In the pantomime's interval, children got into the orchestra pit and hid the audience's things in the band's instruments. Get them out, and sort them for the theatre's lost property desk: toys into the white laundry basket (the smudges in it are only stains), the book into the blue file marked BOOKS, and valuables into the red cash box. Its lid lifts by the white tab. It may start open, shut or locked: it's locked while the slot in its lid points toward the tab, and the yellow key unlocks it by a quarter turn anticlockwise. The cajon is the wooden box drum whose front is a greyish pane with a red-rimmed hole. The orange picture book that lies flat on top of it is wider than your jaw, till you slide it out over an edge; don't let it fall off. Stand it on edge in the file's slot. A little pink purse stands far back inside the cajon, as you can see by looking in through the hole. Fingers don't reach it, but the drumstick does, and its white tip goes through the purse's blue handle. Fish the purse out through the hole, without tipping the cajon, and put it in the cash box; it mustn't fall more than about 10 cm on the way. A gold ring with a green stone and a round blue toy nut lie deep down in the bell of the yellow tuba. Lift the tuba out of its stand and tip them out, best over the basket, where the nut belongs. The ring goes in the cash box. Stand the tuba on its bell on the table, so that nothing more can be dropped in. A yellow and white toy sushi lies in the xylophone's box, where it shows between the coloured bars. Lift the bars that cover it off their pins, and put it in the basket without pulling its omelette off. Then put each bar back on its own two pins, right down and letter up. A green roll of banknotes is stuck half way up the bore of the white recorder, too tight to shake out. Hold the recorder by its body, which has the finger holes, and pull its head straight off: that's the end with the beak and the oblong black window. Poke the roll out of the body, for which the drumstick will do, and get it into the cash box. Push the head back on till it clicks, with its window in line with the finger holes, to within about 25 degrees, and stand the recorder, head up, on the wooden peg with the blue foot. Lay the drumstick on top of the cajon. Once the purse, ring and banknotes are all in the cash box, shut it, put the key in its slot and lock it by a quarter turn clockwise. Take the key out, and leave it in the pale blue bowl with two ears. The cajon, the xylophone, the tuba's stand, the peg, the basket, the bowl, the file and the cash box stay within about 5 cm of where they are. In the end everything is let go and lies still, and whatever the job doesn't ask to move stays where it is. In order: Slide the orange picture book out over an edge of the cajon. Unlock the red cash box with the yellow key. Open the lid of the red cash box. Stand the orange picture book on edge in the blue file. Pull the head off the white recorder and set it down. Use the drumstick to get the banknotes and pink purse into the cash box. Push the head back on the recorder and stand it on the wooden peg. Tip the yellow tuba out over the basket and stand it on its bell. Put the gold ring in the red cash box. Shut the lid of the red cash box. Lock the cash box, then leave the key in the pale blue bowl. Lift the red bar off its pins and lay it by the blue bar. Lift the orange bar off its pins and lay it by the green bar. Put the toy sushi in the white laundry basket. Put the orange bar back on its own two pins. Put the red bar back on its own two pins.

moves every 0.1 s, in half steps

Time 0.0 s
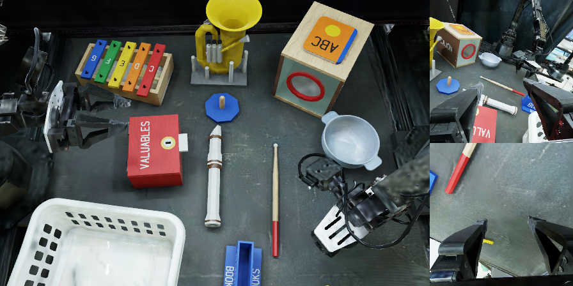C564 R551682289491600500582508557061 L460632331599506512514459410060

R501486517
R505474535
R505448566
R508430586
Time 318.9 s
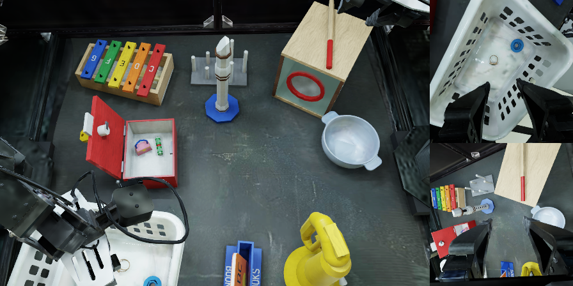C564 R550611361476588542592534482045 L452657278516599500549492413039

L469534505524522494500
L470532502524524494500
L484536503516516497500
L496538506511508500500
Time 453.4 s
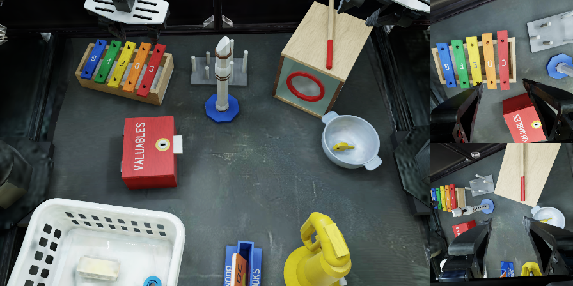C564 R550611361476588542592534482045 L456650387505597525597501477059

hold
hold
hold
hold
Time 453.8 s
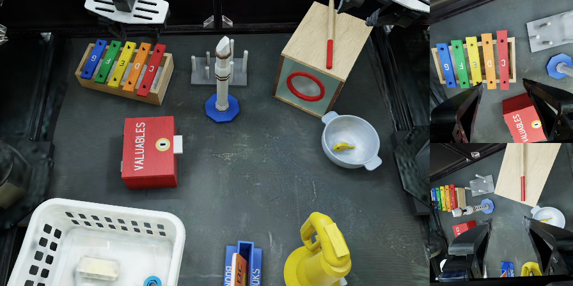C564 R550611361476588542592534482045 L456650387505597525597501477059

hold
hold
hold
hold
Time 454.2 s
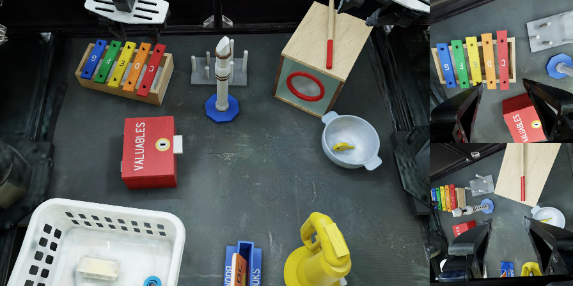C564 R550611361476588542592534482045 L456650387505597525597501477059

hold
hold
hold
hold
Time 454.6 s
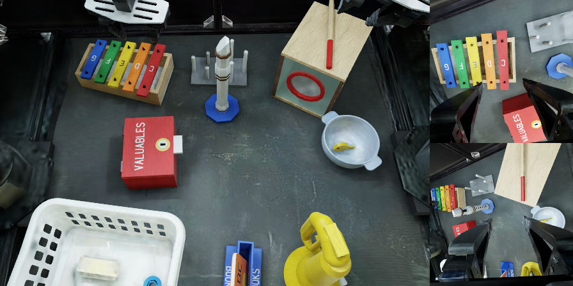C564 R550611361476588542592534482045 L456650387505597525597501477059

done
